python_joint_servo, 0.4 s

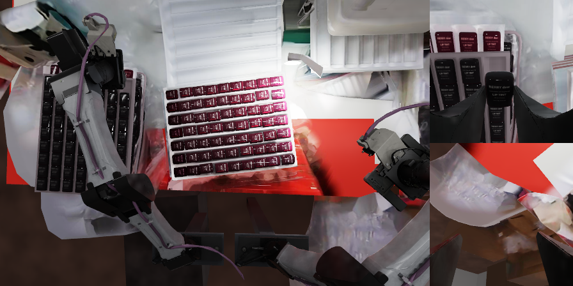R joints -43 109 110 -91 0 -90, 228 -395 281, -2 1 -100, 73 -68 -2, 87. L joints 22 140 136 -60 11 25, 514 324 197, 47 -1 -88, -8 -100 -4, 30. Camera 295 -2 939, 4 6 -100, 0 -100 -6
right.servo_j([-0.752, 1.907, 1.917, -1.596, 0.003, -1.575])
right.gripper.move(0.087)
left.servo_j([0.392, 2.439, 2.380, -1.051, 0.190, 0.436])
left.gripper.move(0.030)

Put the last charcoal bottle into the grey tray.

left.servo_j([0.409, 2.533, 2.420, -1.038, 0.187, 0.421])
left.gripper.move(0.025)
